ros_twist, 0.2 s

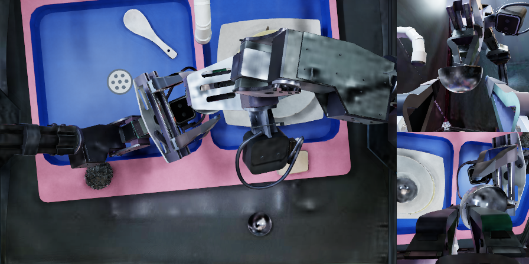R 57 -44 276, -4 21 -98, -18 96 21, 6. L 46 -15 263, 32 -75 58, -92 -39 0, 62. Camera -2 0 859, -1 -1 -100, 0 -100 1

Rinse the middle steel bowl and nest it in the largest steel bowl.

right_twist: {linear: {x: 0.008, y: -0.036, z: 0.037}, angular: {x: 0.00, y: 0.00, z: 0.00}}
right_gripper: {position: 0.001}
left_twist: {linear: {x: -0.009, y: -0.004, z: -0.003}, angular: {x: 0.01, y: -0.02, z: 0.01}}
left_gripper: {position: 0.063}
